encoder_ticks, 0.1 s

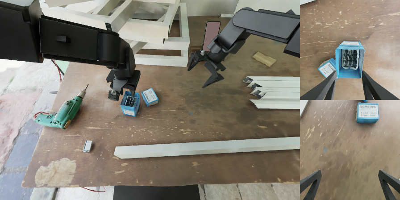R joints -73 32 89 -63 -16 74 -4, 575 -163 132, -20 44 -88, 90 43 1, 99. L joints 83 -26 -112 100 -57 -56 49, 501 117 131, -14 -1 -99, 19 98 -4, 44. Torso joints 14. Base. Camera 217 25 560, 51 1 -86, 0 -100 -2
1220,2416,3057,1327,1870,2895,1998,99,2995,1749,774,3187,1403,1413,2603,44,14,0,0,2048

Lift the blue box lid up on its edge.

1237,2381,3054,1348,1826,2881,2041,99,2994,1715,811,3197,1427,1414,2584,85,14,0,0,2048
